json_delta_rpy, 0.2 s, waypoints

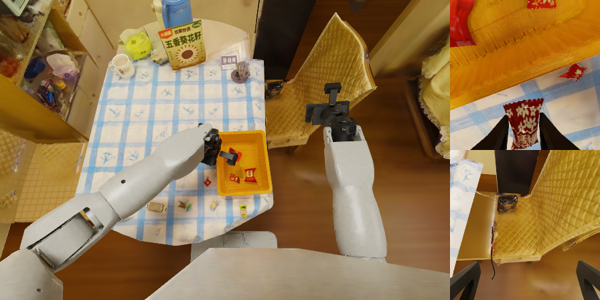R 601 -292 239, 79 -10 -61, -1 -99 15, 89. L 443 115 102, -1 0 -100, -94 34 1, 28. Base. Head 0 69. Camera 159 58 932, 36 0 -93, 1 -100 0

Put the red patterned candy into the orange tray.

{"right": {"position": {"x": -0.1, "y": 0.0, "z": -0.2}}, "left": {"position": {"x": 9.4, "y": -50.4, "z": -1.1}, "rotation": {"roll": 0.1, "pitch": 0.5, "yaw": 1.7}, "grip": 0.00}, "head": {"pan": 0.0, "tilt": -0.1}}
